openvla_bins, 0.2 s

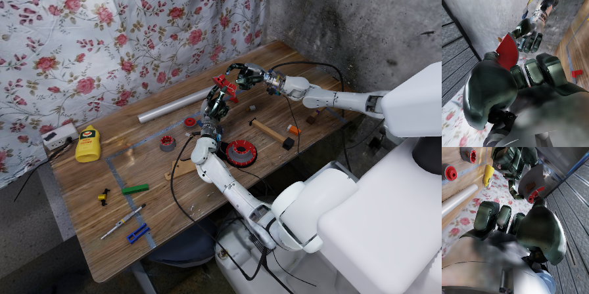R 48 -271 1051, -74 23 -63, 61 62 -49, 48, tips 39 -128 245, 40 -188 246, 37 -138 147, 59 -137 142, 72 -143 123. L 12 -230 1029, 62 -74 -25, -15 -43 89, 33, tips -33 151 231, -33 198 230, -9 153 138, 12 156 132, 27 165 118. Camera 1002, 0 -59 -81

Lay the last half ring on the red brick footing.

124 130 126 128 130 129 135 128 128 128 128 128 128 128 128 128 128 128 128 128 128 128 128 128 128 128 128 128 0 128 128 128 128 128 128 128 128 128 128 128 128 128 128 128
